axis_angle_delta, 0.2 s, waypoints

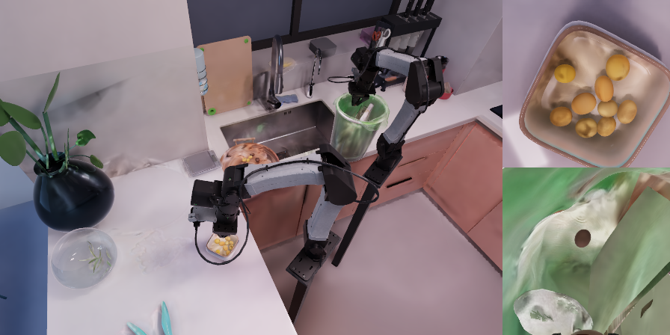R 236 -388 134, 13 -8 -99, -74 -67 -4, 17. L 233 433 133, 15 12 -98, 68 -74 2, 29. Camera -139 727 969, 43 -49 -76, -75 -66 0

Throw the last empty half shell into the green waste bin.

right position: -0.1 0.2 0.3; rotation: -0.37 -0.90 0.22 2.0; gripper: 1.3
left position: 0.0 0.0 0.0; rotation: -0.55 0.83 0.06 0.1
